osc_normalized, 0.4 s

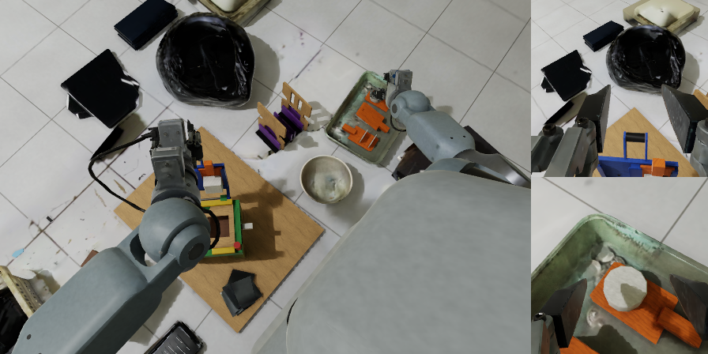R 278 -753 83, 42 -52 -75, -74 -67 6, 71. L 476 -76 543, 69 -50 -52, -63 -77 -9, 42. Camera 123 51 1200, 21 -23 -95, -75 -67 0

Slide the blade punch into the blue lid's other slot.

[-0.076, 0.132, 0.016, 0.056, 0.073, 0.425, -0.54, 0.000, 0.000, 0.000, 0.000, 0.000, 0.000, 0.18]
